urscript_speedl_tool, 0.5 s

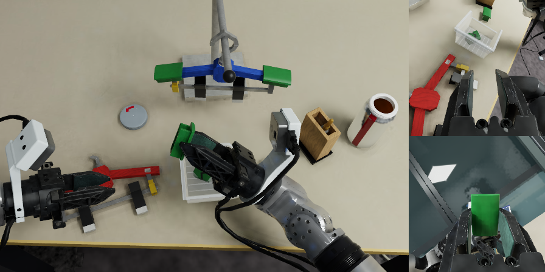R -22 471 237, -79 -53 29, -8 57 82, 27. L -144 563 213, 88 36 30, 44 -41 -80, 24. Camera 670, 0 89 46, 100 0 0

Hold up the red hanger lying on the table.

speedl(in_tool([0.000, 0.000, 0.000, 0.00, 0.00, 0.00]), a=5) # right
rq_move(255) # right
speedl(in_tool([-0.035, -0.055, -0.029, 0.29, -0.59, 0.20]), a=5) # left
rq_move(182) # left
